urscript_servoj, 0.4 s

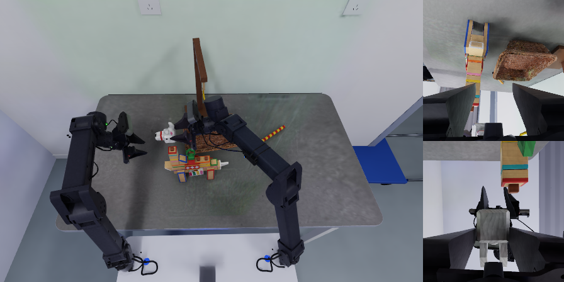R joints 34 123 118 -29 -54 -28, 378 115 304, -7 96 -26, -100 -7 2, 41. L joints 10 102 101 -83 48 83, 367 238 230, 18 -71 -68, 96 27 -2, 46. Camera -92 -8 955, 56 -2 -83, -3 -100 1
servoj([0.5903, 2.1472, 2.0520, -0.4975, -0.9467, -0.4925]) # right
rq_move(136) # right
servoj([0.1820, 1.7851, 1.7672, -1.4454, 0.8367, 1.4483]) # left
rq_move(123) # left

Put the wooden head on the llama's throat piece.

servoj([0.6118, 2.0551, 1.8855, -0.4166, -0.9326, -0.4762]) # right
rq_move(255) # right
rq_move(120) # left
